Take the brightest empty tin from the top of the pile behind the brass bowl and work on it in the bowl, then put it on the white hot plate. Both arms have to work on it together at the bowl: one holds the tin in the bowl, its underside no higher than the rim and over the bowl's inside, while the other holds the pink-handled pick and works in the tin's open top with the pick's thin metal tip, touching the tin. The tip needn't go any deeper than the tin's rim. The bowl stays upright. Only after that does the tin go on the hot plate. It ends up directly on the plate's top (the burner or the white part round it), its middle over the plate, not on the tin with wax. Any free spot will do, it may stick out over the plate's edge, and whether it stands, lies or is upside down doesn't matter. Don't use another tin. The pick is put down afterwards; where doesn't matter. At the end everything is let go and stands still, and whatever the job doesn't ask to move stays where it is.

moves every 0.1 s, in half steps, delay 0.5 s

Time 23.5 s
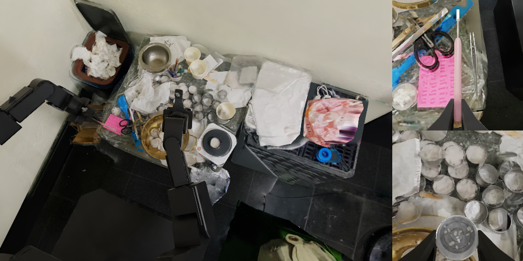C574 R486742335503581559600500496038e510712233 L411747327557578475456503410007e338680294

R470530452498474501500 L580452493524514505494
R466542447500472500500 L578456494526512508494
R472544451498480501500 L562468486519512505494
R478538459498486501500 L565474485522514506494
R479528468500486500500 L564482487530512513494
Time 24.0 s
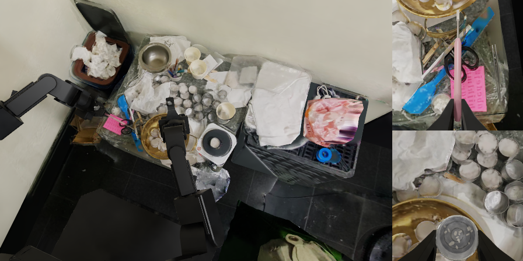C574 R481743328490581557598499517038e514714228 L422738331548587488452515414007e341675298

R484520474498492501500 L556484482520512506494
R494516481 L556484478517514504494
R497508488 L542492490521508508494
R497506488 L545492487518510505494
R497506488 L548496479513512501494
